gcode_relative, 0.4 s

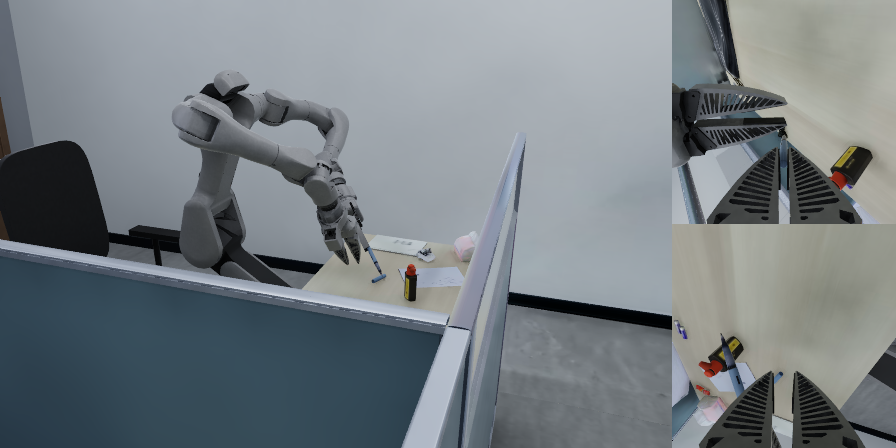R 449 -100 153, 13 49 -86, -96 -14 -22, 26. L 477 -52 183, 61 -63 -48, 8 65 -76, 10. Camera 972 -1663 869, -32 88 -34, 94 35 0

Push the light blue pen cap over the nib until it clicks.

T1 G91 G1 X-1.4 Y33.7 Z-42.3 A1.2 B2.9 C-11.1 S27.0
T2 G91 G1 X37.0 Y-5.3 Z8.8 A-6.1 B26.2 C9.8 S0.0
